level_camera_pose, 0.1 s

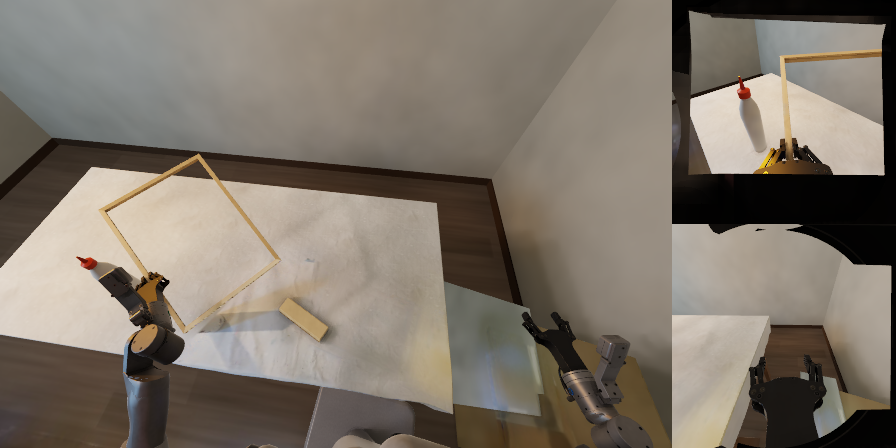R 540 726 180, -1 26 97, 100 4 0, 72. L -519 682 276, -58 35 74, 76 -8 64, 12. Camera 942, -1 84 55, 100 1 0
R635682295499526597600504500072 L370670319442535574576492564012

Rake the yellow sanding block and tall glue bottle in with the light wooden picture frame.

L372679322443539572577493564000
